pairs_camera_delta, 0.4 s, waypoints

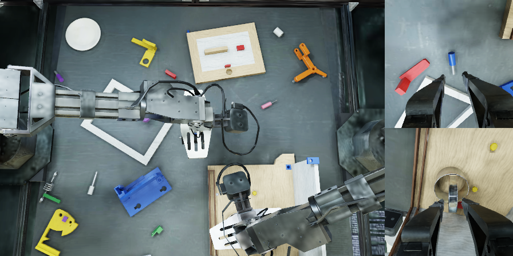R 111 228 741, -1 21 98, 96 -26 6, 22. L -2 10 804, -1 20 98, 6 98 -20, 23. Camera 857, 0 -20 -98

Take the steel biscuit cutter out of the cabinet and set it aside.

R: position x=+0 y=+0 z=+1 rotation rx=+0.0 ry=+0.2 rz=+0.0 grip=-16 | L: position x=+0 y=+0 z=+0 rotation rx=+0.0 ry=-0.1 rz=+0.1 grip=+1
